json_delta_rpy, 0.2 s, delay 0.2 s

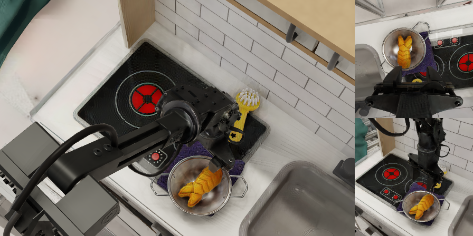R 253 -17 93, -2 -1 -100, 16 99 -1, 44. Camera 27 -151 878, 28 23 -93, 64 -77 0

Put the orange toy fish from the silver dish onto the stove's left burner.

{"arm": {"position": {"x": -7.2, "y": -5.9, "z": -3.4}, "rotation": {"roll": 0.2, "pitch": 0.2, "yaw": -0.2}, "grip": 0.76}}
